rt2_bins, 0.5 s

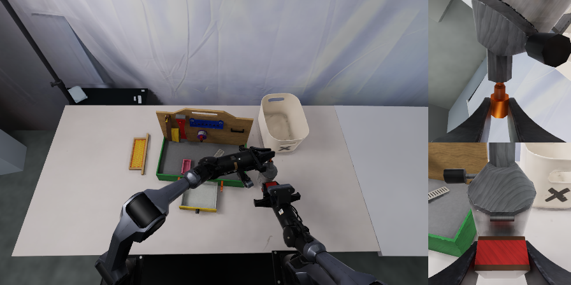R 269 -234 137, 86 13 -50, 14 -99 -1, 40. L 352 -217 245, 29 -95 -12, 77 30 -56, 16. Camera -7 -1 988, 48 -3 -88, -2 -100 2

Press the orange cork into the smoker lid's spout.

0 128 128 128 128 128 128 255 126 128 126 129 128 129 255
